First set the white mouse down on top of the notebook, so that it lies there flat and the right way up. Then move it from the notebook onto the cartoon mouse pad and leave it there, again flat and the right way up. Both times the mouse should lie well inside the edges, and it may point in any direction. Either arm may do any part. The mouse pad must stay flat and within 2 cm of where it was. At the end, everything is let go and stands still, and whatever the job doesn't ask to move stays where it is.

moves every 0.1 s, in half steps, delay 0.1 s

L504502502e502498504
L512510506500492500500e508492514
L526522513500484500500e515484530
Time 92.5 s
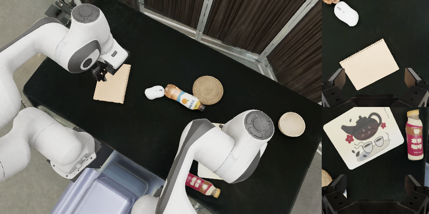C574 R554710275498600500444499417085e487624178 L454709345500600498441499420085e384624251

L541540521500474500500e528476551
L559560528498466502500e544466575
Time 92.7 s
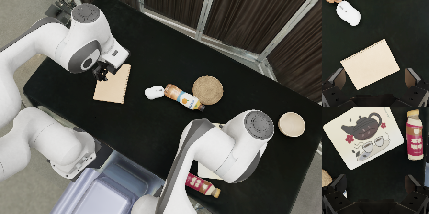C574 R554710275498600500444499417085e487624178 L455709346501600499444500417085e385623251

L573582530498458504500e559458598
L583600531496450504500e574458614
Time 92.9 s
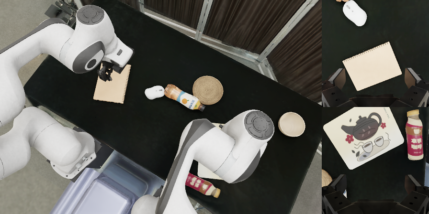C574 R554710275498600500444499417085e487624178 L459712348502600500451501413085e386622255

L591612531496446504500e588460625
L593620529496442504500e600468629
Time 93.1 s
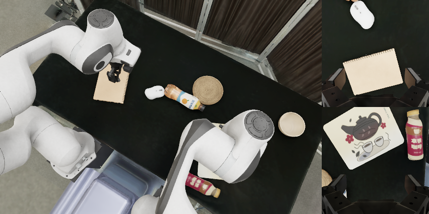C574 R554710275498600500444499417085e487624178 L465719349502600501462501407085e390619261

L593626525496440506500e610476632
L593632519496438506500e618488628
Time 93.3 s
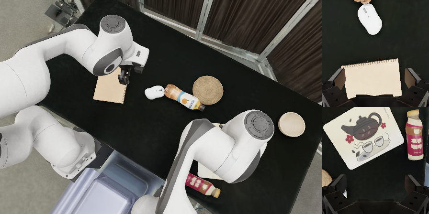C574 R554710275498600500444499417085e487624178 L471727351502600501477501403085e396617269

L590636511498440504500e622498624
L584638505498442504500e622510614
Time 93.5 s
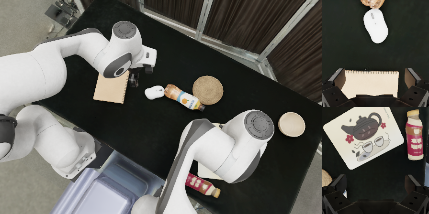C574 R554710275498600500444499417085e487624178 L478736351502600500492500400085e403616277

L574636498498444504500e619518604
L564628494498448504500e613526592
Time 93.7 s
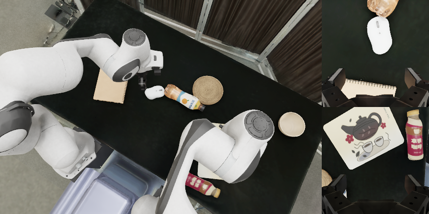C574 R554710275498600500444499417085e487624178 L483745351501600500507500400085e411616285

L554616492500454504500e601530579
L546600489500460502500e588530565
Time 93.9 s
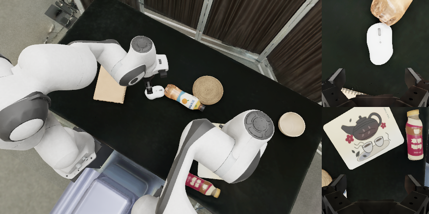C574 R554710275498600500444499417085e487624178 L488754350501600500520500402085e418617291

L536580491500470502500e572528548
L524556497500478502500e551522534
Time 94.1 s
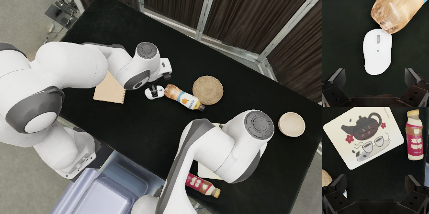C574 R554710275498600500444499417085e487624178 L491761348501600500530499405085e424619295

L514534502500488502500e533514523
L508520506502492502500
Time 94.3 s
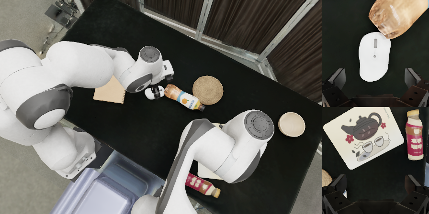C574 R554710275498600500444499417085e487624178 L493764347500600499534499406085e427620297

L504512508
L502510508
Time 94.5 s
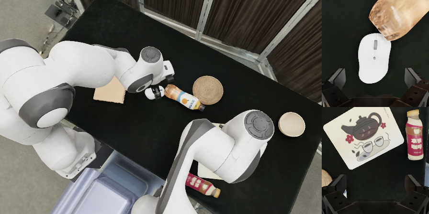C574 R554710275498600500444499417085e487624178 L493765347500600499535499406085e428621298

L502510506
L502510506
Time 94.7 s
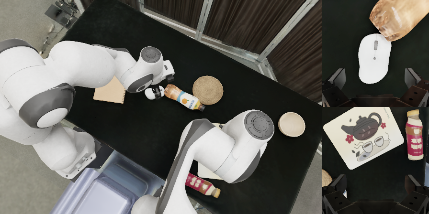C574 R554710275498600500444499417085e487624178 L493765348500600499536499407085e428621298

L502510506
L502510504
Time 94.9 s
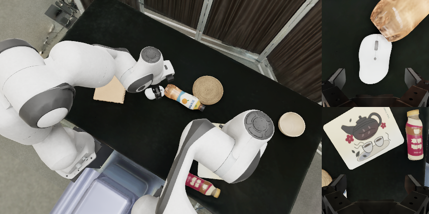C574 R554710275498600500444499417085e487624178 L493765348500600500537500407085e428621298

L502508504
L502506502
